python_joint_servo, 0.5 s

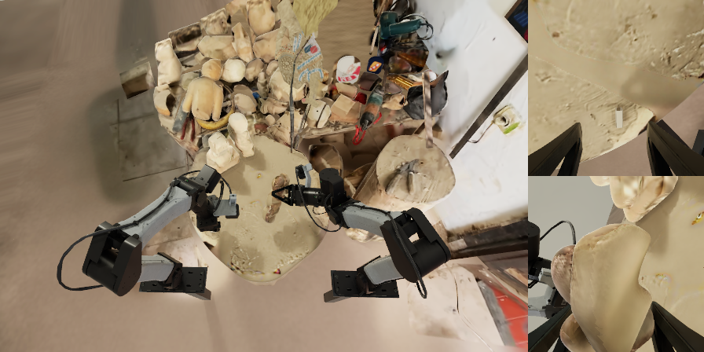R joints 30 87 30 31 -45 45, 259 -28 137, 21 93 -31, 36 -37 -85, 64. L joints -27 78 47 -55 12 54, 181 181 77, -4 -22 -97, -98 -16 7, 57. Camera -123 21 995, 46 0 -89, 2 -100 1
right.servo_j([0.516, 1.518, 0.528, 0.539, -0.779, 0.789])
right.gripper.move(0.064)
left.servo_j([-0.464, 1.358, 0.816, -0.968, 0.215, 0.938])
left.gripper.move(0.057)

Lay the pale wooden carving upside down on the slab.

right.servo_j([0.572, 1.470, 0.425, 0.845, -0.740, 0.693])
right.gripper.move(0.053)
left.servo_j([-0.414, 1.390, 1.093, -1.226, 0.504, 0.997])
left.gripper.move(0.070)
